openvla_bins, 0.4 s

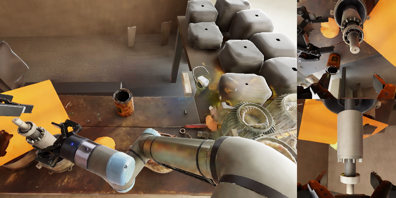R -343 120 547, -91 -21 36, -39 74 -55, 82. L -377 14 489, 26 13 96, -90 -34 28, 82. Camera 815, 0 -60 -80

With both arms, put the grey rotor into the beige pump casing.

122 129 129 128 136 139 239 118 137 121 133 148 149 238
